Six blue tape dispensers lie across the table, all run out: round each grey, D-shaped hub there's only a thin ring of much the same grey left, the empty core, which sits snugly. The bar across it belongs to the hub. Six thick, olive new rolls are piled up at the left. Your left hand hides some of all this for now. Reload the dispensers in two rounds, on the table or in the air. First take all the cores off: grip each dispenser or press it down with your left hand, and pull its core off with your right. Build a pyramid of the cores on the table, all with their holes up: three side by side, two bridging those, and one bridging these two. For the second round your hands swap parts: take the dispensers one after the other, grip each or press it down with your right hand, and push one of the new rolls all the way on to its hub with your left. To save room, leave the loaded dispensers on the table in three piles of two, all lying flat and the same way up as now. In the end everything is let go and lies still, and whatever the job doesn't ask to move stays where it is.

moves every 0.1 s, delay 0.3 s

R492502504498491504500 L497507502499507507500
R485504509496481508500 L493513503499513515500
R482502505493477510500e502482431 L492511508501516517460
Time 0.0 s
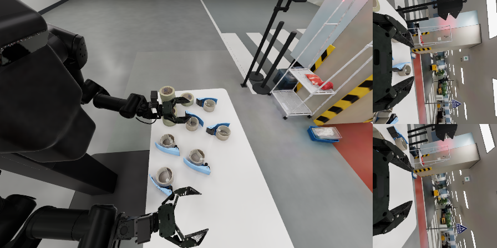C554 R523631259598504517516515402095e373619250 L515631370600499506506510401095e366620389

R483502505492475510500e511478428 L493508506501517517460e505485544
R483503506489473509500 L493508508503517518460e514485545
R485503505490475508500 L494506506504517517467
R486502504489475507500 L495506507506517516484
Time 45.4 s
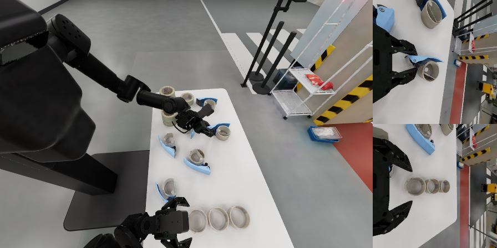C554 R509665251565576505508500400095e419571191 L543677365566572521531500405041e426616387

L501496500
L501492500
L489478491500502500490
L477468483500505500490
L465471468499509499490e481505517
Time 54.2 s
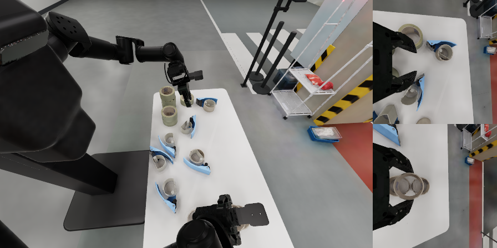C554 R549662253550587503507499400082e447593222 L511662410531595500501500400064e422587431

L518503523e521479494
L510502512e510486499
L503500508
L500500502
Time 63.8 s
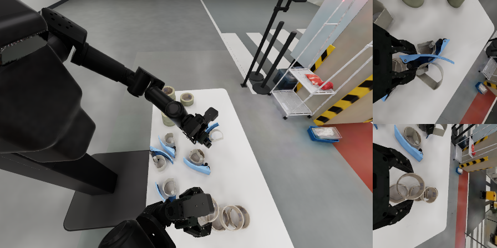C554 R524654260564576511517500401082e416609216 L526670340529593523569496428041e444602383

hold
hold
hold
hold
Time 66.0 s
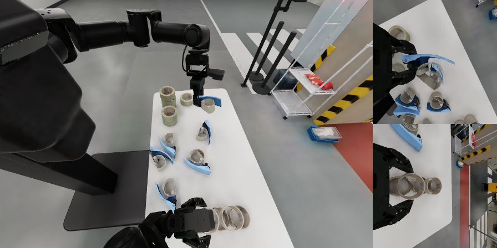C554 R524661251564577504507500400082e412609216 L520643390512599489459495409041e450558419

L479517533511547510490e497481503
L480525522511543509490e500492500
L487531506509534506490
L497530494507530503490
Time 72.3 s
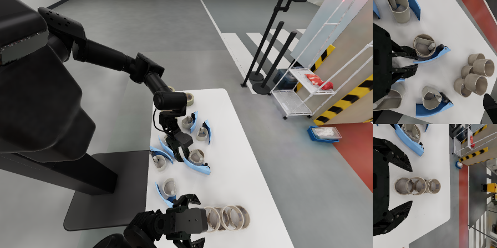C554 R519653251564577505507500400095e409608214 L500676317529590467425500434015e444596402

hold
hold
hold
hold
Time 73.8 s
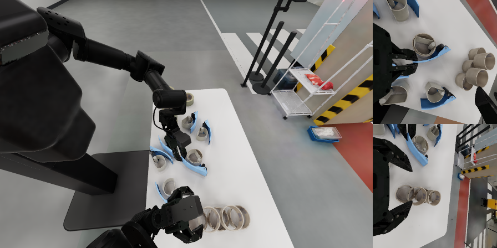C554 R515653263560577521532501405095e411603208 L496673317523590464418498443005e445592404

R489497529498471499500 L491480526501530498496
R487498530499470500500 L490481525501530499496
R489498529499471500500 L490481524500530498496
R489498528499471499500 L491481526500530498496
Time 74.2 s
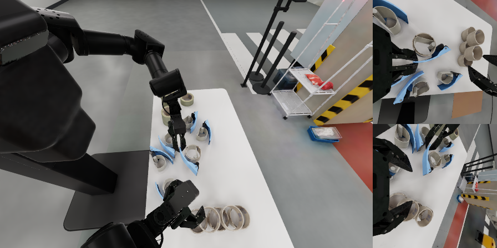C554 R510652275547576544568501426095e417591200 L493663326507590456402499482005e447576416

R489497530500471499500 L489482526500530499496
R489499529499471500500 L492483527500530499496e494490510
R489498532499471500500 L491485528500529499496e494495507
R490497533500471500500 L491491528500529499496
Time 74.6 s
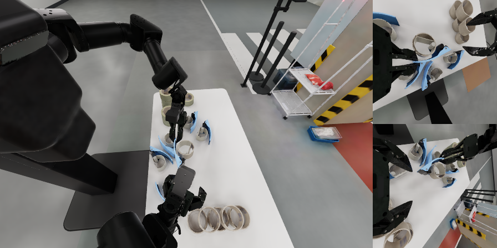C554 R505651287525576560592500461095e425586200 L487656335487590457404499527005e445565423

R490497533501472500500 L491496528500529499496
R490497533500472499500 L495507521500521499496
R490497533500471499500 L499515511500513499496
R490497533501471500500 L499512505500506500496
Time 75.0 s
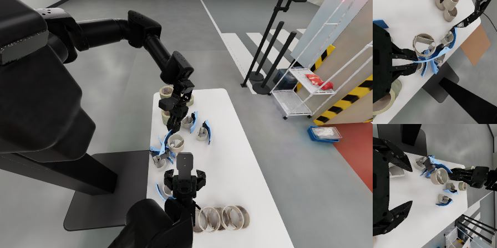C554 R499650299498577564600501503095e436586206 L481652346470590467424499565005e444563425

R490497533500471500500 L500503502
R490497533500471499500 L502498500
R491496534500471499500 L502498500
R490497534500472500500 L502498500
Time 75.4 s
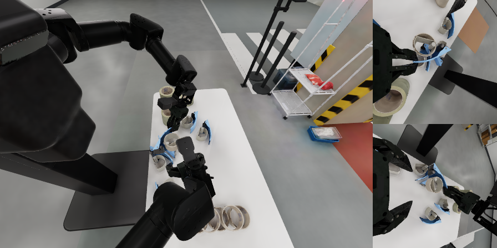C554 R494650311472576558590501543095e448588218 L480657350466590472436499577005e445565423

R490496535500473500500 L502498500
R491497531500483500500 L502498500
R493497527500492499500 L502498500
R496498514500497499500
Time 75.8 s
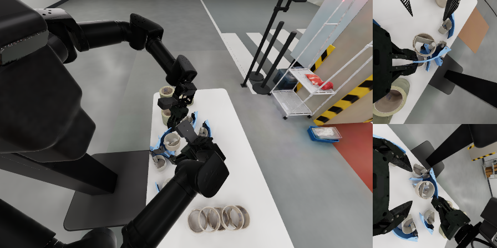C554 R489649323451576542565500576095e459589236 L480657350466590472436499577005e445565423

R499498505e504495504
Re503495500
hold
hold
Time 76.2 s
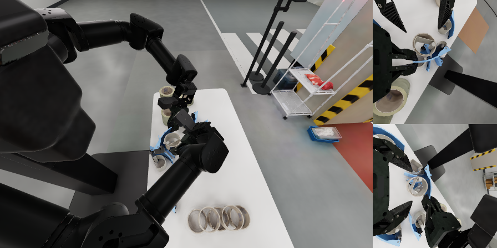C554 R486648331447576536556500583095e462588247 L480656350466590472436500577005e445565423

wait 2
R495509505
R489519510
R483523512
R482522511
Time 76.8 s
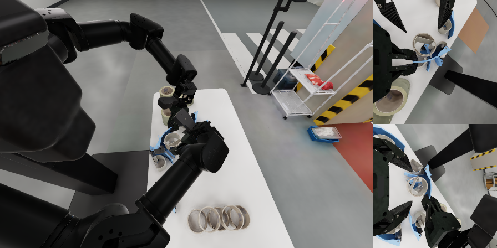C554 R487648331447577536556500583095e463588247 L480656350466590472436500577005e445565423

R486517508
R488513507e500500502
R493507505500500501460e503496501
R497503500499499500460
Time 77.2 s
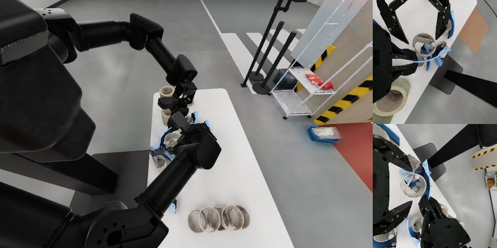C554 R482656335447577536556500583095e461590249 L480656350466590472436500577005e445565423

R500500499500500500460
R500500501500500500460
R499500501500500500460
R499500501500500500460
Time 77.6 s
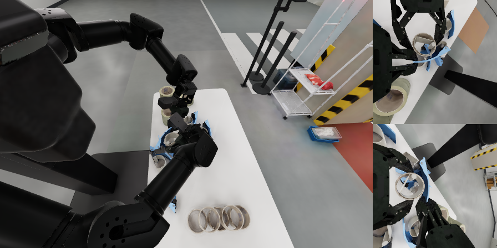C554 R480659336447577536556500583082e462590249 L480656350466590472436500577005e445565423

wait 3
R500488500
R500475500
R500457501
R501447501
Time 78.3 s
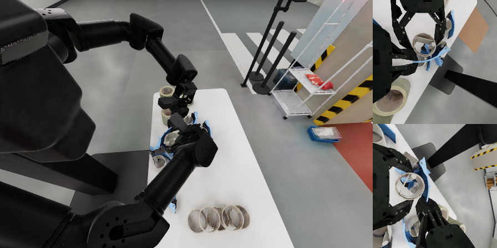C554 R480658336447577536557501582082e462589249 L480656350466590472436500577005e445565423

R511456488501510499490
R521470474501520499490
R526489462500527500490 L505495493500491500495
R524498463500529500490 L510490485500482500495
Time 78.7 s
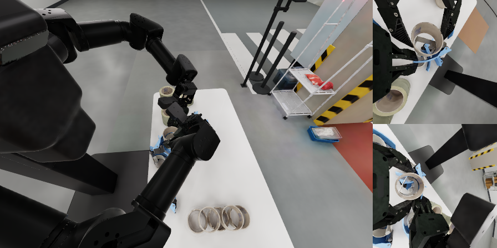C554 R480643336447576537559501581082e463585243 L480656350466590472436500577006e445564423

R522503463500529500490 L513493480500477500495
R522503463500529500490 L514500478500474500495
R522503463500529501490 L513506478500473500495
R522503463500529501490 L512508478500473500495
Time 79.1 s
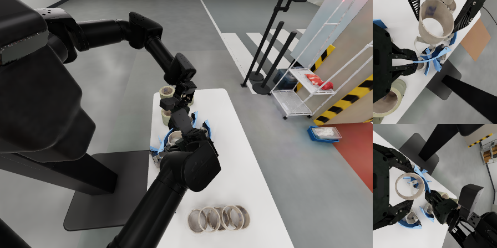C554 R490638324466576555585500553082e456582225 L483654346472590467423500564005e445564424

R523503463499529500490 L512508477500473500495
R522503463499528500490 L512508477500473500495
R522503464500528500490 L512508477500473501496e503524487
R522504464500529500490 L512508477499473501496e503530483
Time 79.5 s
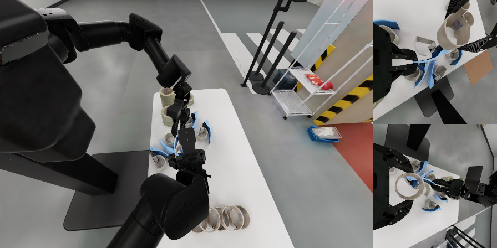C554 R500639311491576564599500513082e446582211 L491657338488590458404500528005e445566423

R522503464500529500490 L512507475498473500496
R522502465500528500490 L513507476499473500496
R522502465500529501490 L514508476499472501496
R522503465501529501490 L514509477499471501496
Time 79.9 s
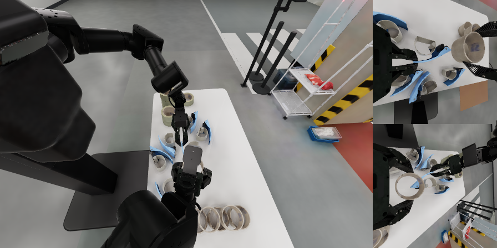C554 R510641297519576562596499472082e437582204 L497660329506590457401501488005e446575417

R523502467501528500490e486527510 L514509477499471501496
R523503466501529500490e488532516 L513509476498472501496
R522502469502529500490 L513509476498472502496e488535455
R522503468502529501490 L512511478498471502496e489526457
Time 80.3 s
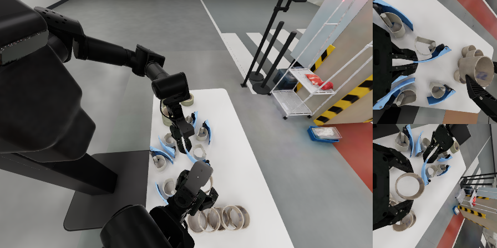C554 R519642282542577548576499435082e431587203 L503663321524590464414502449005e446591404

R522503469502529500490 L514513480498471501496
R522503470503529500490e500522524 L511516479498471502496
R521507471503526501490e502512516 L507518482499480502496
R521510468501522501490 L504520485499488502496e502500487
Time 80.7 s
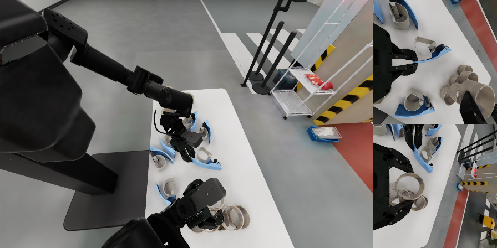C554 R529643267559577526543497410082e428598211 L510666312538589476442502419005e442604386

R515513479501513500490 L504519496500494501496e506495502
R509516489501505500490 L502516502
R502512495 L501509503501500500514
R499506498 L500503502501500500507
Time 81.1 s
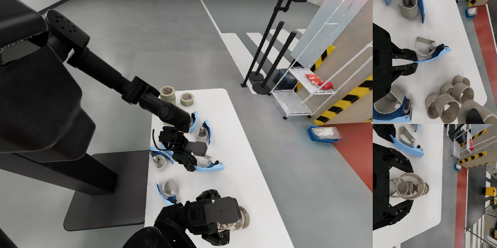C554 R538645255564576506510499401082e429604218 L512673305541590484464499407005e439608375

R500502499 L501500501500500499505
R500502499
hold
L499502501
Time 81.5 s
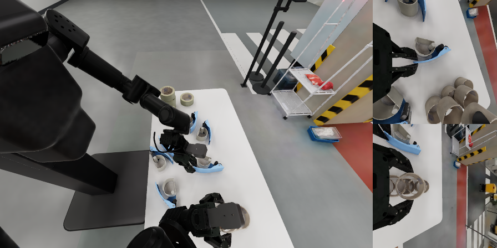C554 R539648253565576504508499400082e429605219 L513676305541590485465500406012e439608376

L491482504
L482462507
Re500496495 L481459522499509499522e500495538
Re500495494 L481468540499519498522e504484562
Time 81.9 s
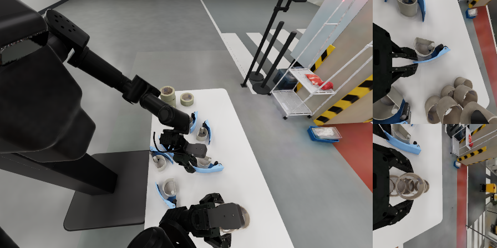C554 R539649253564576504508499400082e429605219 L512675306541590485465500406012e439608378

L487479560501524496518
L487485558499527497507
L489489564499527497500
L488488565499528497500e484442581
